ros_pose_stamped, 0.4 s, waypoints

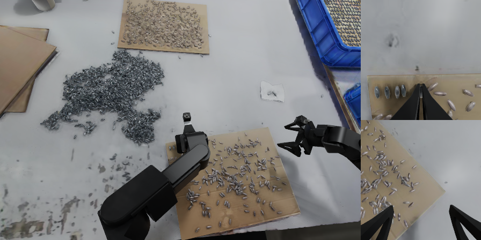R 483 -194 113, 36 50 -79, 82 -57 1, 79. L 502 162 24, 28 2 -96, 10 -100 1, 3. Camera 259 284 820, 39 -12 -91, -8 -99 10
right_pose: {position: {x: 0.4825, y: -0.1937, z: 0.1133}, orientation: {x: -0.838, y: -0.438, z: -0.290, w: 0.147}}
right_gripper: {position: 0.0795}
left_pose: {position: {x: 0.5020, y: 0.1622, z: 0.0242}, orientation: {x: -0.989, y: -0.049, z: -0.140, w: 0.001}}
left_gripper: {position: 0.0032}

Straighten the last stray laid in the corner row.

right_pose: {position: {x: 0.4826, y: -0.1939, z: 0.1133}, orientation: {x: -0.838, y: -0.438, z: -0.290, w: 0.146}}
right_gripper: {position: 0.0799}
left_pose: {position: {x: 0.5009, y: 0.1665, z: 0.0232}, orientation: {x: -0.989, y: -0.051, z: -0.142, w: 0.002}}
left_gripper: {position: 0.0000}
